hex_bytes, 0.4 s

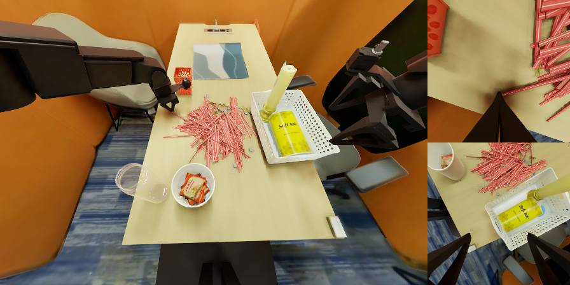R 265 223 185, -35 93 14, 40 1 92, 99. L -174 429 416, 5 100 3, 49 0 -87, 0. Base. Camera 444, 1 86 51, 100 -1 0

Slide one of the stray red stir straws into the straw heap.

80080080080080080000081783D8257F77F380DFFF800800800
